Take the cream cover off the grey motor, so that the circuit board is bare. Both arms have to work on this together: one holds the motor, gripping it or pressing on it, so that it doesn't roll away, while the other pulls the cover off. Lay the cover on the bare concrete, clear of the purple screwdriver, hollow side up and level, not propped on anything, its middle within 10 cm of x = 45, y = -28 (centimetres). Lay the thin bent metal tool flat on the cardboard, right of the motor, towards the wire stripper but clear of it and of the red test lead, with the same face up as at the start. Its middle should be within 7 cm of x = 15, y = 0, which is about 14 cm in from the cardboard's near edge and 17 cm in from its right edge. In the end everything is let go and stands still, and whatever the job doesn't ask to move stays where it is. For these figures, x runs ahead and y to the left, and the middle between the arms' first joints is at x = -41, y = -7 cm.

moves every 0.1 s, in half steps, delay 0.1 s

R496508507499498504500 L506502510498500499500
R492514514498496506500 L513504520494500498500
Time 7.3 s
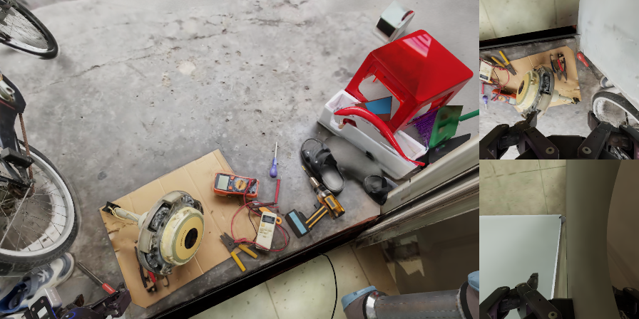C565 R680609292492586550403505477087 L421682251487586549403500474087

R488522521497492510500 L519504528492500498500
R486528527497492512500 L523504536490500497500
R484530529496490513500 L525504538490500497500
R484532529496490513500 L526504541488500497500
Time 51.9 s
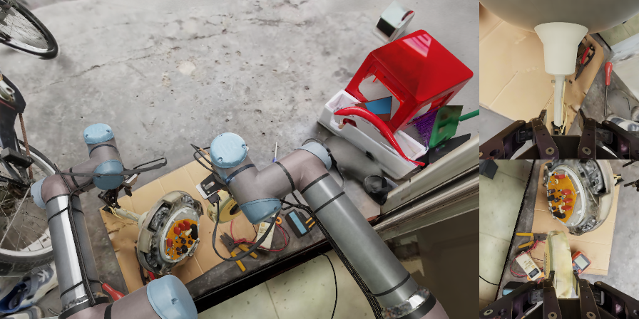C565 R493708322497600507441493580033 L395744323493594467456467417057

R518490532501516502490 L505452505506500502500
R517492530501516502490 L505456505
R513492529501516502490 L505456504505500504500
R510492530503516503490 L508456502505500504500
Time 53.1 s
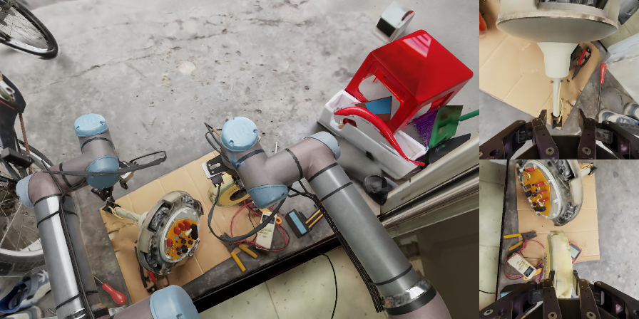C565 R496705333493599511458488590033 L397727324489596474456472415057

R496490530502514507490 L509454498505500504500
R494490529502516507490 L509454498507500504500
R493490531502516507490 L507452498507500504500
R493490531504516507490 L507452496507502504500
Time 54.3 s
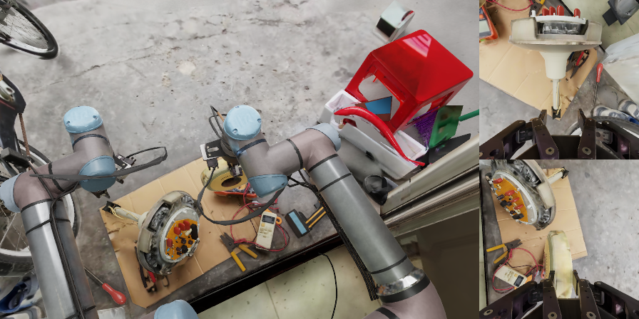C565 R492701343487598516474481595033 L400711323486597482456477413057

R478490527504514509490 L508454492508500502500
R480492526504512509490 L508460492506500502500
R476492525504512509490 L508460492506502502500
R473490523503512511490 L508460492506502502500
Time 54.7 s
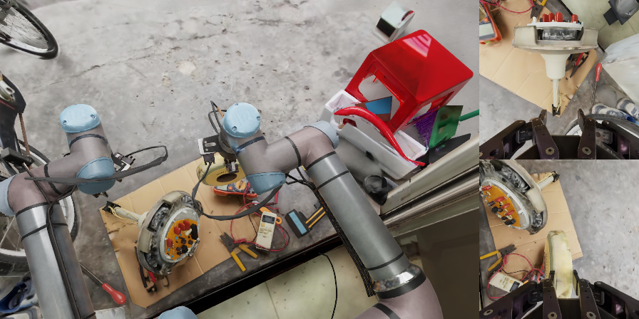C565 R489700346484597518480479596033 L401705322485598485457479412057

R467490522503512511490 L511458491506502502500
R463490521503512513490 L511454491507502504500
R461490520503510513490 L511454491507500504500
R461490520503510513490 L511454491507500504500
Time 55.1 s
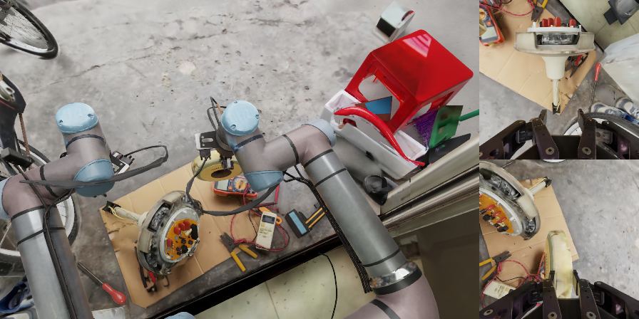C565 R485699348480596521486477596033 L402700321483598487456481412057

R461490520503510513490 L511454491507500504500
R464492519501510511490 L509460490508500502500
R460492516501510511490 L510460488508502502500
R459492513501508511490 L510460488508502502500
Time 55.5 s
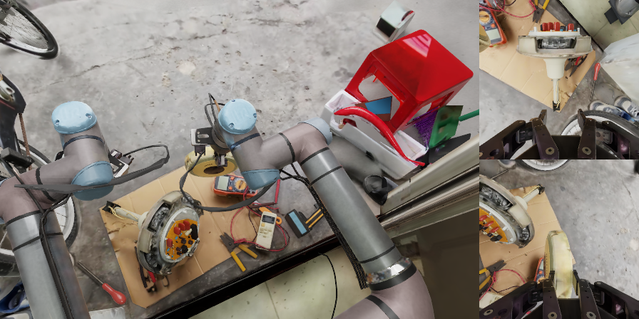C565 R481698351476595522492475596033 L403694319482598490456483412057

R456492510501508513490 L510460486508502502500
R454492510501508513490 L512458487507500504500
R452492509501508513490 L512458487507500504500
R452492509501508513490 L512458487507500504500
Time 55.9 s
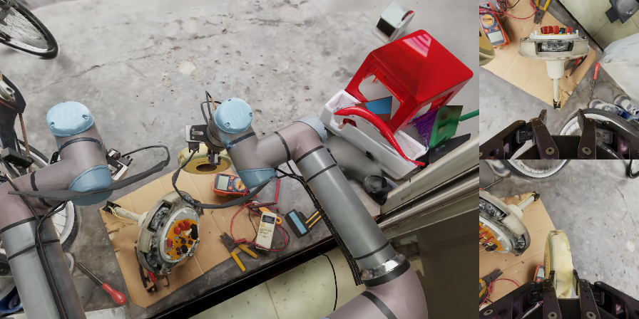C565 R475697352472593524496474597033 L405689318481598494456486411057

R452492509501508513490 L512458487507500504500
R456492508501506513490 L510462488506500502500
R455494506499506512490 L510462486506502502500
R453494503499504512490 L510462486506502502500
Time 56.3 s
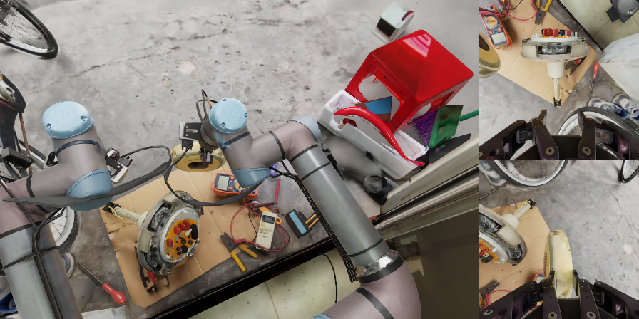C565 R470696353468592525500474597033 L406684316479598497456488411057

R452494501499504512490 L513460485508502502500
R451494499499504512490 L513458485507502504500
R451494499499504512490 L513458483507500504500
R451496499499506512490 L513458485507500504500
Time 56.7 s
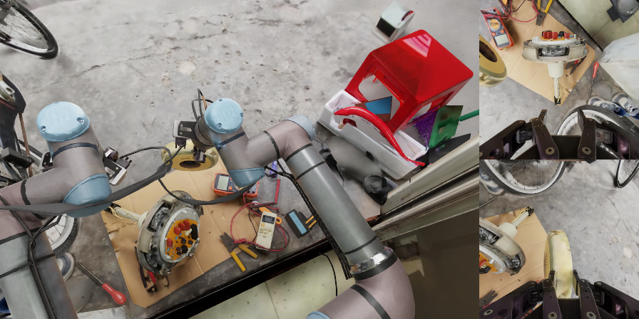C565 R463695353464590525504475597033 L408678314478598500456490411057

R451496499499506512490 L513458483507500504500
R455496498499504510490 L511462484508500502500
R455496496497504510490 L511464484508502502500
R454496493497502510490 L513464485508502502500
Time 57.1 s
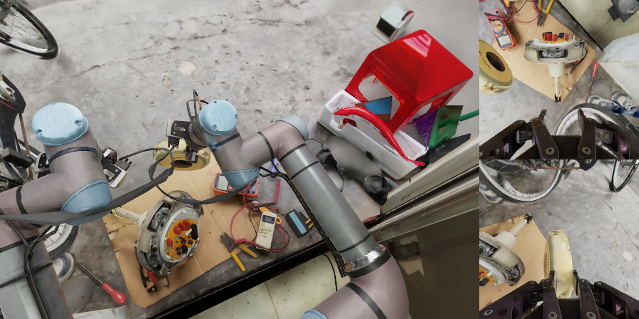C565 R458695353461588525507475597033 L409673312477597503456492411057

R453498491497502510490 L513462483508502502500
R451498490497502510490 L513462483507500504500
R451498490497502512490 L514460481507500504500
R451498490495504511490 L514460481507500504500
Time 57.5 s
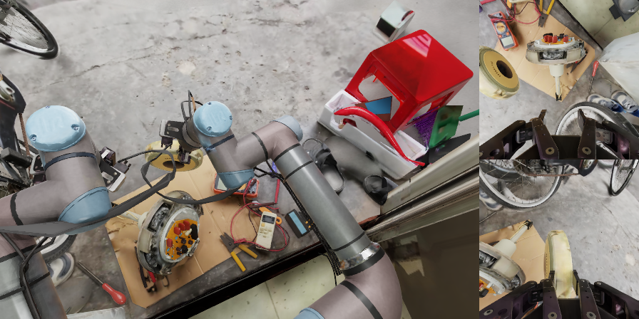C565 R452694352457587524509477597033 L411668310475597507455495411057

R451498490495504511490 L514460481507500504500
R455498489495502509490 L511464482506502502500
R456500488495502509490 L511466482506502502500
R456500486495502509490 L512466480508502502500
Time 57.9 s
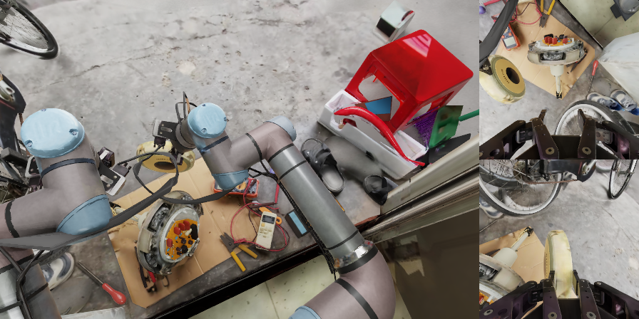C565 R447694351454586523511479597033 L412664308474596509455497411057

R457502484495502509490 L514464479508502502500
R455502483495502509490 L514464479507500504500
R453502483493502509490 L514462479507500504500
R453502483493502509490 L514462479507500504500
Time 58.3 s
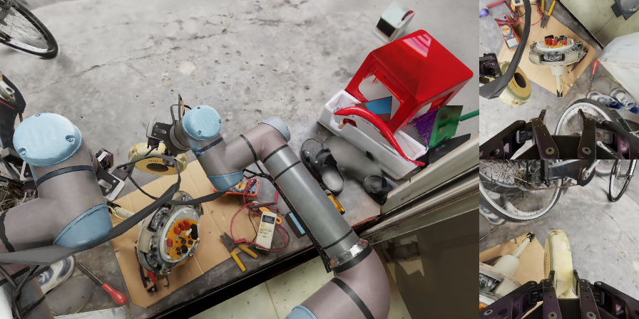C565 R442694349451584522512481597033 L414659306473596513455499411057

R453502483493500509490 L514462479507500504500
R457502484493500509490 L512466480508500502500
R457504482494500507490 L512466479508502502500
R458504478494500507490 L512466479508502502500
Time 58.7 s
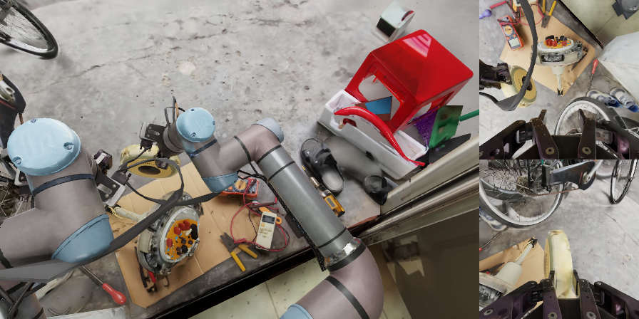C565 R436695347448583520513485598033 L416654303472595516455501411057

R459506476492502506490 L513466477508502502500
R459506476492502506490 L513464477507500504500
R457506475490502507490 L513464477507500504500
R457506475490500507490 L513464475507500504500
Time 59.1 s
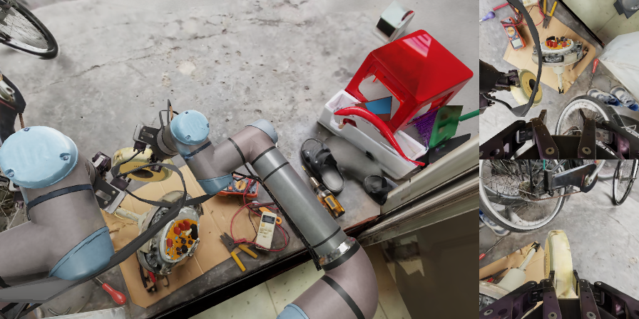C565 R432695344446582518514488598033 L417649300471594519454504411057

R458506474490500507490 L515464475507500504500
R461508477492500506490 L514468479507500504500
R464510473490500506490 L515468477508502502500
R464510473491500504490 L515470477508502502500
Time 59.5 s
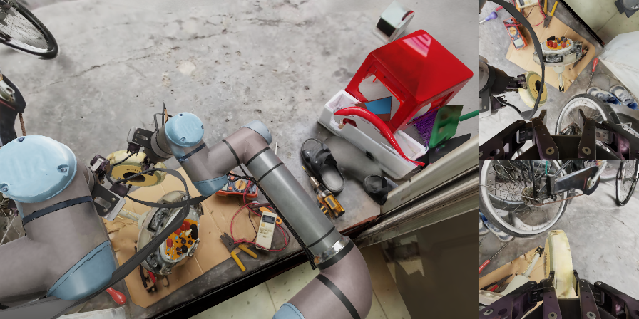C565 R427696341444581515515492599033 L419645297469593522454506411057

R464510471489500503490 L515468475508502502500
R463512469489500503490 L515468475507502504500
R464512467489500503490 L513466475507500504500
R464514467488500505490 L513466475507500504500
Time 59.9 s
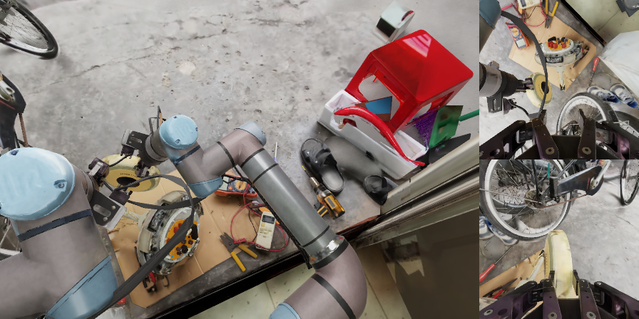C565 R422697338443581511515497599033 L421641294468591525453508412057

R464514467488500505490 L516466473507500504500
R467512470489500503490 L513470477508500502500
R467512470489502503490 L513470475508500502500
R469514469487502503490 L513470475508502502500
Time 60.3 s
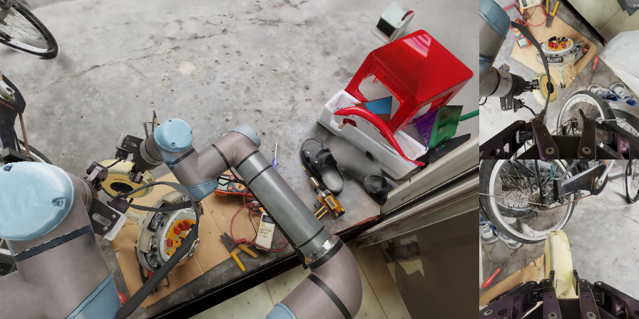C565 R418698334441580508515502599033 L423636290467590529453511412057

R470516467487502503490 L516470473508502502500
R470516465485500500490 L516470473507502504500
R469516464485500500490 L514470471507500504500
R469516464485500500490 L514468471507500504500
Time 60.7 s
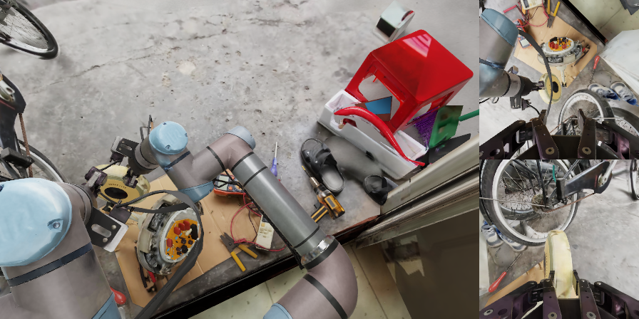C565 R414700330441580504516507599033 L425632287466589532452513413057

R469516462485500500490 L516468471507500504500
R472516467487500501490 L515472475508500502500
R472516465487500501490 L516472473508500502500
R475518464487500501490 L516472473508502502500
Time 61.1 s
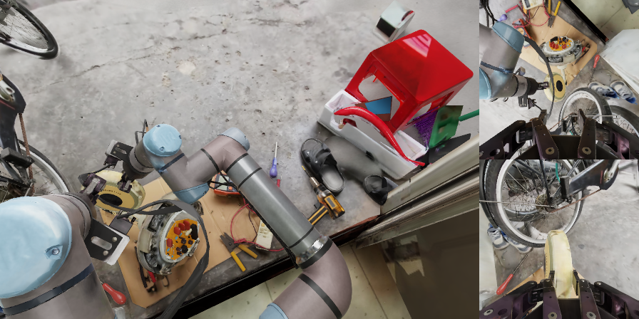C565 R410702326440580499516513598033 L427628283465587535452515414057

R475518464485500500490 L516472471507502504500
R475518462486502498490 L516472471507502504500
R473518461486502498490 L515472469507502504500
R474520459486502498490 L517472469507500504500
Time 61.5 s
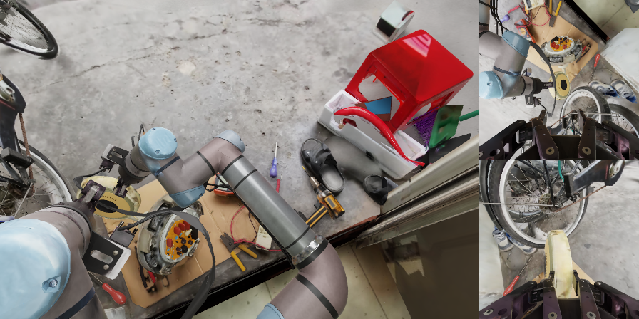C565 R408704322440580495516517597033 L429624280464585538451517414057

R474520459484500498490 L515470469509500505500
R477518462486500498490 L514474473508500502500
R477518462486500498490 L514474473508500502500
R479518463486500498490 L514474471508502502500
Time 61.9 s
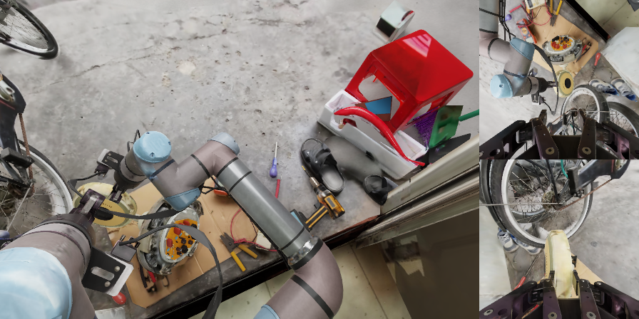C565 R404706317441580490516524596033 L431620276462583541451519415057

R478518461487502496490 L516474471508502502500
R478520461487502496490 L515474469507502504500
R478520459487502496490 L516474467507500504500
R478520459487502496490 L516474467507500504500
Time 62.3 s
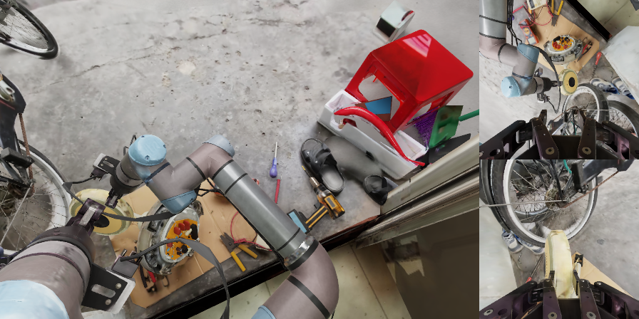C565 R402708313442580487517528594033 L433617273462582544450521416057

R478520459487500496490 L516474467507500504500
R479518463487500496490 L516476471508500502500
R480518461488500497490 L516476471508500502500
R480518461488500497490 L517478469508502502500
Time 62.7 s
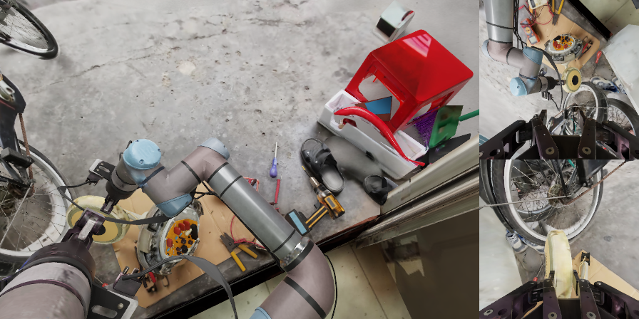C565 R399710308443580482518533593033 L435613268461579547450524417057

R480520459489502495490 L517478469508502502500
R480520459489502495490 L517476468507502504500
R480520459487502494490 L516476467509502505500
R481520457487502494490 L516476465509500505500
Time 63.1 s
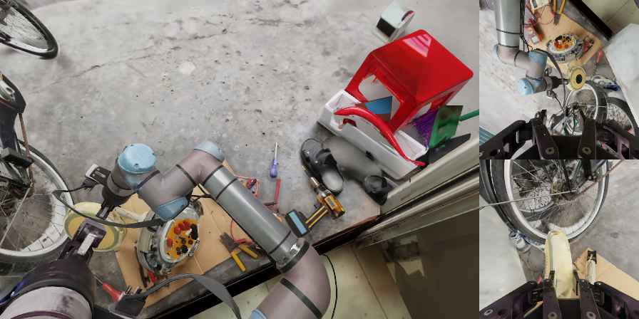C565 R397712303445581479519537591033 L438610264460577550448526418057

R481520457487502494490 L516476465509500505500
R482518462489502495490 L515478469507500504500
R482518462491502495490 L510486478
R482518462491500495490 L506492487
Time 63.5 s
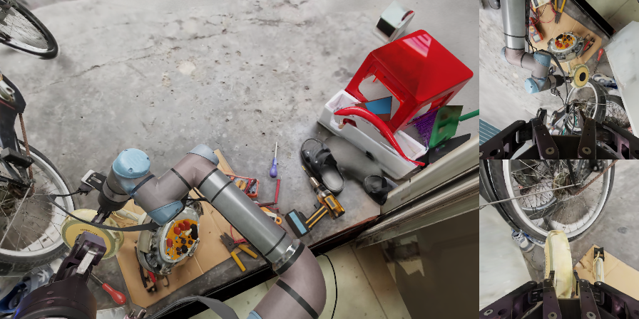C565 R395714299446581476521540589033 L440607260459575552448528419057

R480518459491500495490 L504498495
R480520459491500495490
R481520457491502495490
R481520457491502493490
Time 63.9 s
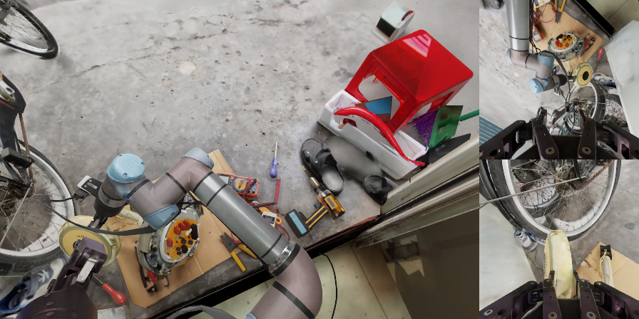C565 R392716294447581474522543588033 L440607259458574553448528419057

R481520457491502493490
R482518462493502494490
R482518462493502494490
R481518464495502495490
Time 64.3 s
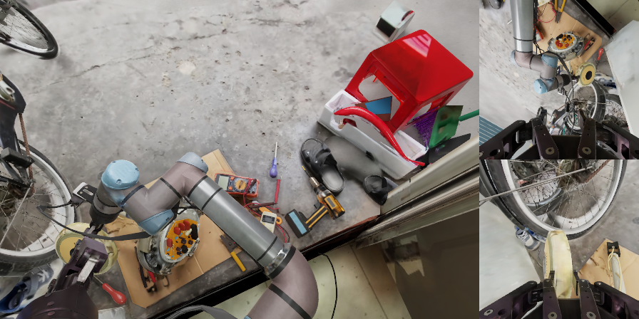C565 R390719288449581471524545586033 L440607259458574553448528419057

R480518461495502495490
R478518461495502496490
R478520459
R478520459497502497490
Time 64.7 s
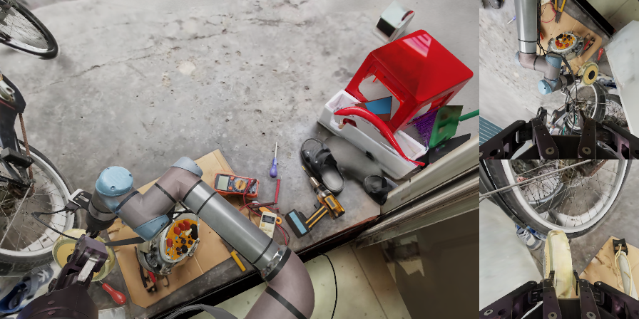C565 R387720284450581470525546585033 L440607259458574552448528419057

R478520459497502495490
R481520464497502495490
R479520463
R477516464
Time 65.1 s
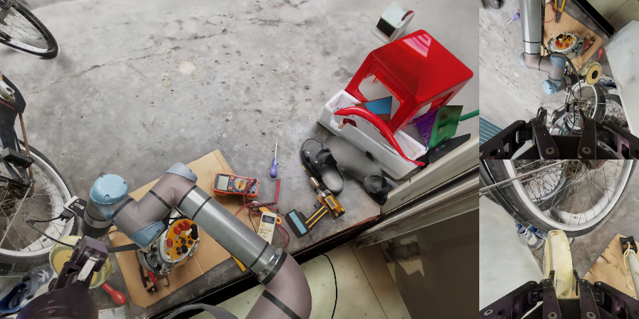C565 R385723279451582470526547584033 L440607259458574552448528419057

R477516462
R475516462501502498490
R473516461
R473516461501502496490
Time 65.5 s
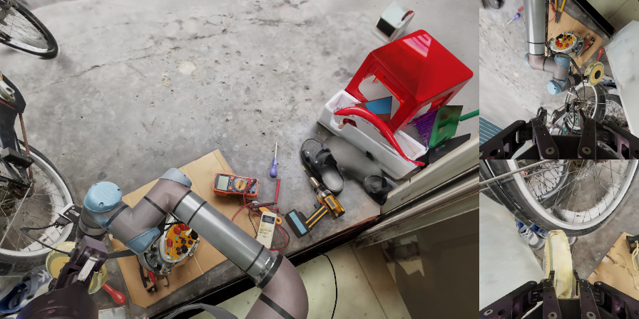C565 R382724275451582470527547584033 L440607259458574552448528419057

R473518461
R476514466
R477514464501502498490
R475514464
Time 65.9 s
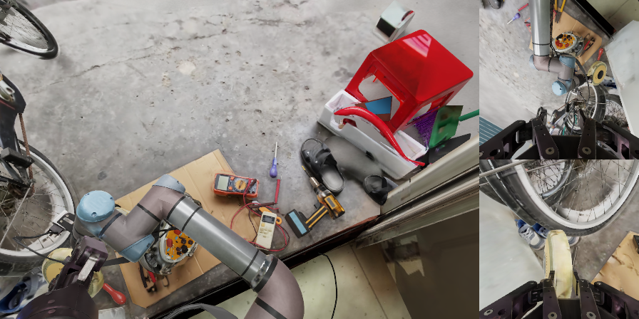C565 R379726270452583471528546584033 L440607259458574552448528419057

R473514463502504499490
R471512463
R471512463504504501490
R469512462506502502490
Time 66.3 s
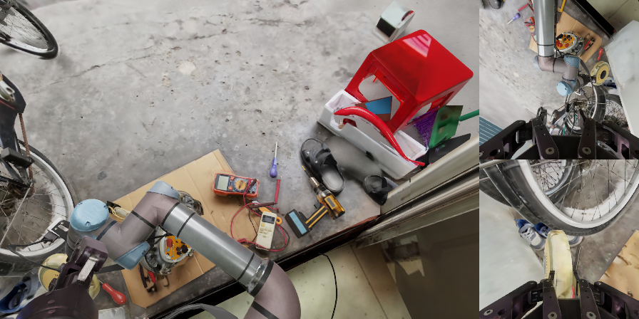C565 R376727267452583472530545584033 L440607259458574552448528419057

R500500500500500500490
R500500500
R515498506
R526496518
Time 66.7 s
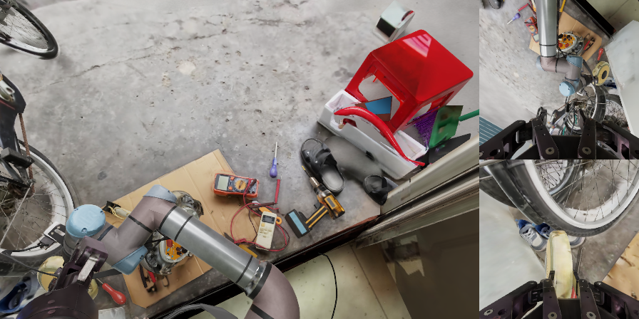C565 R376728266452583472530545584033 L440607259458574552448528419057

R524492517
R518488511
R510490507
R507492506
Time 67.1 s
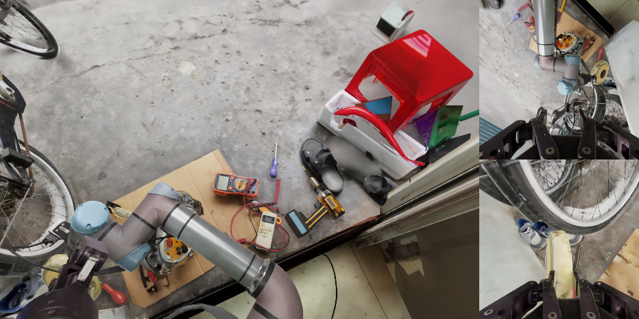C565 R378727267453583472530545584033 L440607259458574552448528419057

R505492504
R503494503
R503494503
R503494503
R503494503
R504496501
R504496499
R505498497
R505498497
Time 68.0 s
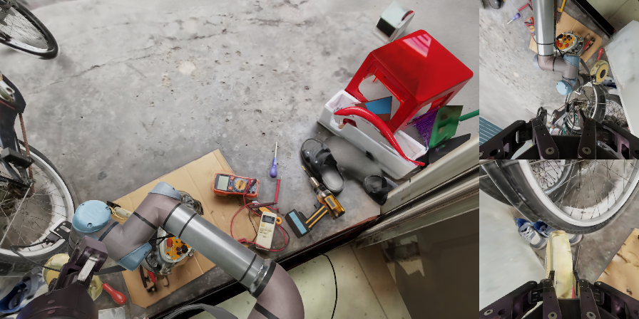C565 R378727267453583472530545584033 L440607259458574552448528419057

R507498498
R507498496
R507498496
R505498495
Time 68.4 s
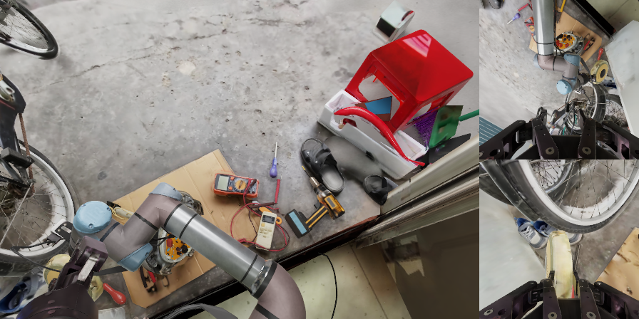C565 R379728267453583472530545584033 L440607259458574552448528419057

R505498495
R505498495
R506498493
R506500493
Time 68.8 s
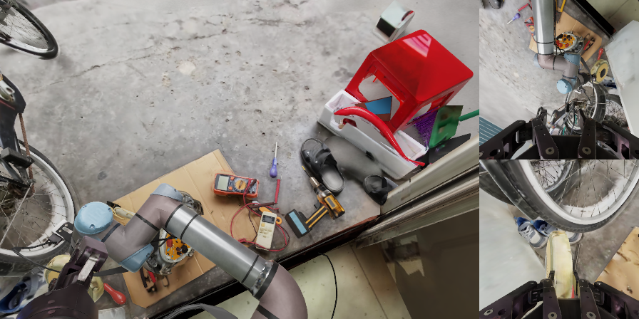C565 R379728266453583472530545584033 L440607259458574552448528419057

R506500493
R506500493
R506500493
R506498493
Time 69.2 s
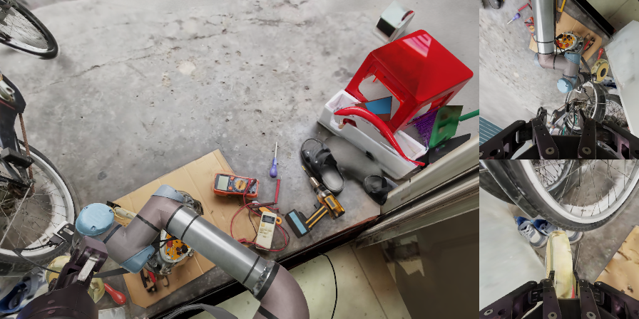C565 R380729266453583472530545584033 L440607259458574552448528419057

R506498493
R504498493
R504500493
R504500495
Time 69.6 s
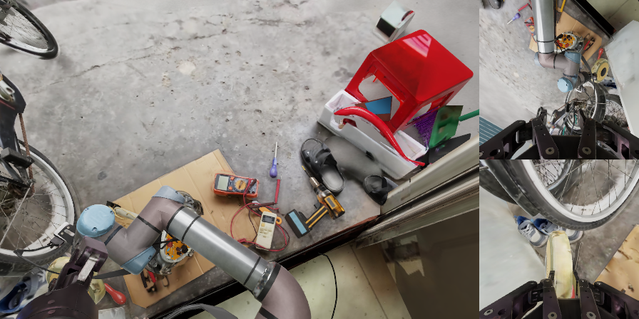C565 R380729265453583472530545584033 L440607259458574552448528419057

R502500494502502501490
R502500494
R502500492
R502498492
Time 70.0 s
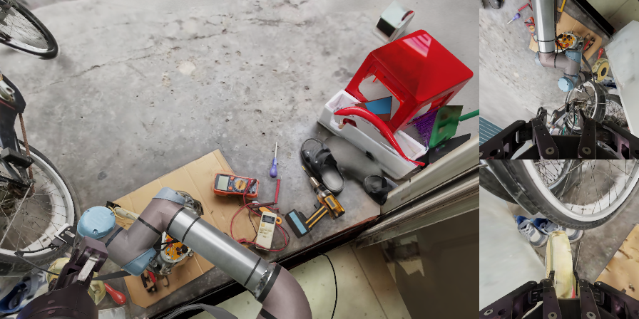C565 R380730264452583472530545584033 L440607259458574552448528419057

R502498492
R502498492502502501490
R502500494
R500500494
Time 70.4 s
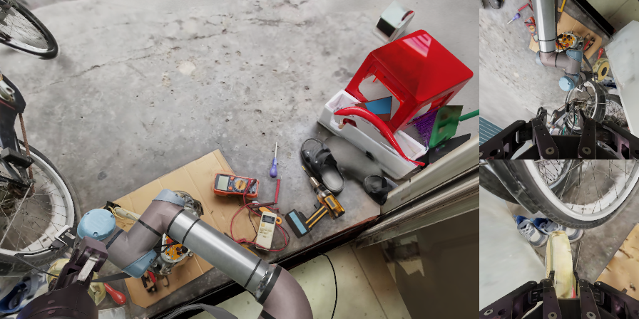C565 R380731263452584473531545584033 L440607259458574552448528419057

R500500494501502502490
R500500494
R500498492503502503490
R500498494
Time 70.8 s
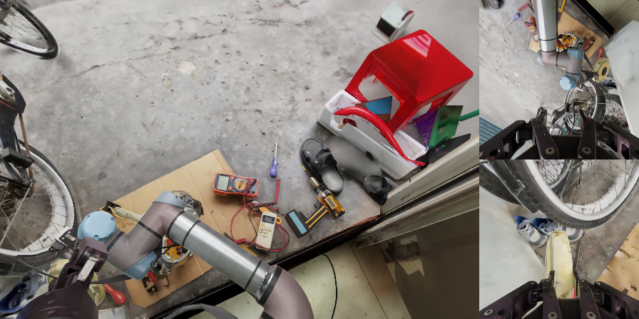C565 R380731263451583474531544584033 L440607259458574552448528419057

R500498494
R498498493
R498498493502502501490
R498498493
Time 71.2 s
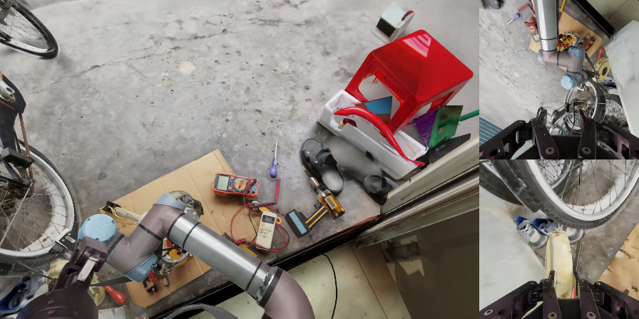C565 R380732262451583475531544584033 L440607259458574552448528419057

R498500493502502501490
R498500493504502501490
R498500493
R500498494503502503490
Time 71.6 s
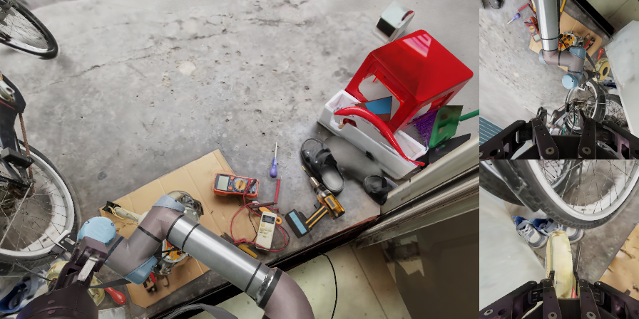C565 R379732261450584476532543585033 L440607259458574552448528419057

R500498494
R500498494
R498498493501504502490
R498498493
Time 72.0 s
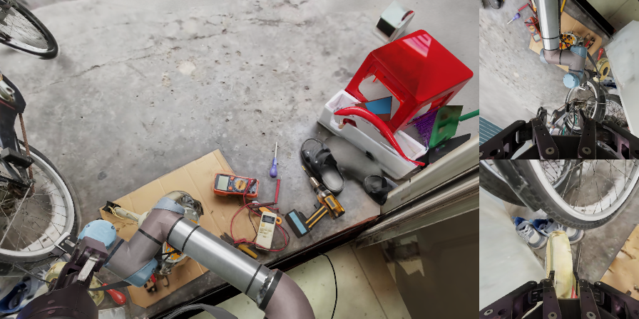C565 R379733261450583477532542585033 L440607259458574552448528419057

R498498493
R498498493
R498500493502502501490
R498500493
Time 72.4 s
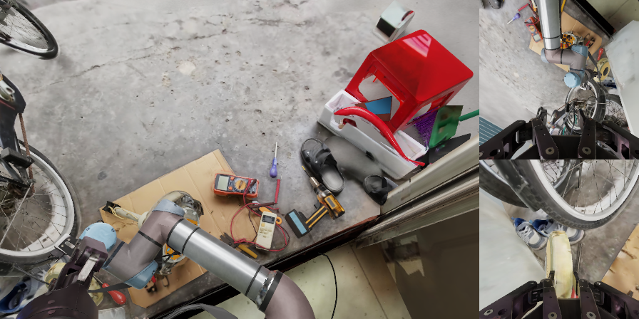C565 R378733260449583478533542584033 L440607259458574552448528419057

R498500493
R498498493504502501490
R498498493
R497498495
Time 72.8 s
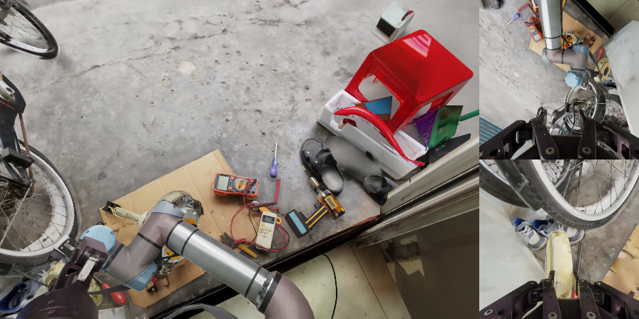C565 R378734259449583479533541585033 L440607259458574552448528419057

R497498495
R497498495
R497500495
R497500495
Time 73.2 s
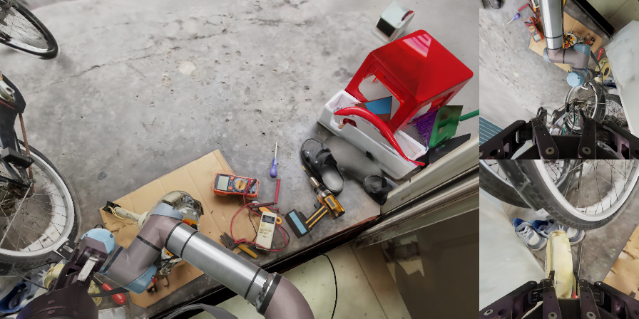C565 R377734258448583480534541585033 L440607259458574552448528419057

R495502496501502502490
R495502496
R495504496
R495504496
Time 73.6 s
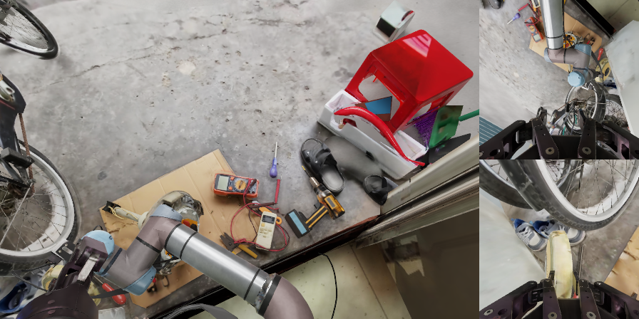C565 R377734258447583481534541585033 L440607259458574552448528419057

R497504497
R497504497
R495506496
R495506496
